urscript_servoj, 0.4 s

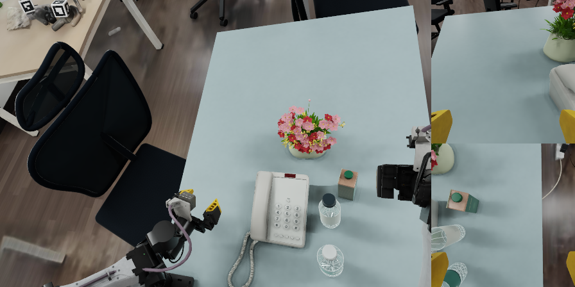R joints -12 76 98 -85 -6 -10, 269 -345 318, 47 2 -88, 1 -100 -2, 94. L joints -44 42 8 16 -27 -9, 250 176 152, 93 -26 -26, -27 -96 0, 84. Camera 3 -203 974, 43 37 -82, 18 -93 -33
servoj([-0.2044, 1.3203, 1.7029, -1.4759, -0.1085, -0.1719]) # right
rq_move(0) # right
servoj([-0.7738, 0.7396, 0.1455, 0.2824, -0.4742, -0.1510]) # left
rq_move(26) # left

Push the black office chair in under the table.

servoj([-0.3748, 0.5887, 0.1151, 0.1386, -0.1509, -0.0467]) # left
rq_move(24) # left
